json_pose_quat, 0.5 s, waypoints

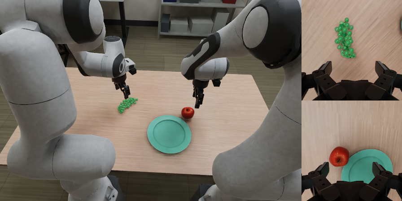R 459 -171 171, -16 0 -99, -99 -1 16, 85. L 495 229 157, 0 -2 -100, -73 -68 1, 85. Camera -173 22 880, 65 4 -75, 8 -100 1
{"right": {"position": [0.459, -0.171, 0.171], "rotation": [0.057, 0.710, -0.700, -0.057], "gripper": 0.085}, "left": {"position": [0.495, 0.229, 0.157], "rotation": [0.007, 0.917, -0.399, 0.005], "gripper": 0.085}}

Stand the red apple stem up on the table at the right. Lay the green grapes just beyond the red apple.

{"right": {"position": [0.497, -0.151, 0.116], "rotation": [0.067, 0.706, -0.702, -0.067]}, "left": {"position": [0.537, 0.225, 0.100], "rotation": [0.001, 0.942, -0.335, 0.000]}}
